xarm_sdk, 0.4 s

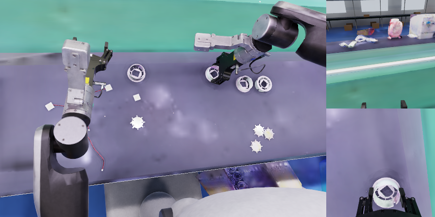R 433 -152 37, 3 13 -99, 97 -23 0, 50. L 465 234 147, 95 -14 -27, -15 -99 -2, 69. Camera 158 191 707, 23 -22 -95, -10 -98 20
right.set_servo_cartesian([432.6, -152.1, 37.3, 180.0, -7.7, 76.9])
right.set_gripper_position(608)
left.set_servo_cartesian([465.3, 234.3, 146.8, -175.6, -74.3, -12.7])
left.set_gripper_position(850)

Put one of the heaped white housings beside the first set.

right.set_servo_cartesian([432.7, -151.2, 23.9, 180.1, -7.8, 77.0])
right.set_gripper_position(442)
